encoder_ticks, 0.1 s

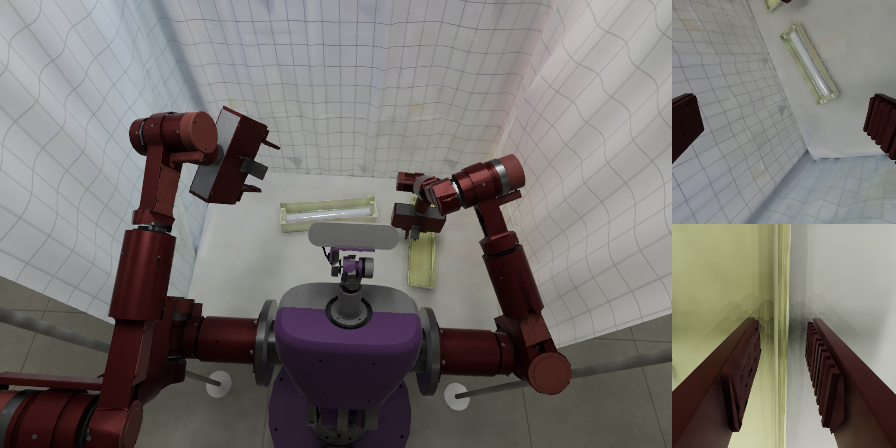R joints 59 113 85 85 -153 -41 0, 442 -217 34, -6 1 -100, 8 100 0, 23. L joints 46 -97 -92 -89 154 78 116, 320 190 576, 44 -33 -83, -74 38 -55, 90. Camera -141 20 1235, 46 2 -89, 5 -100 1
2718,3336,3013,3012,312,1585,2050,23,2575,947,1000,1037,3803,2934,3364,90

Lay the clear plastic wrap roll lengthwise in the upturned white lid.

2742,3337,3014,3017,312,1569,2051,24,2575,947,1000,1037,3803,2934,3365,88
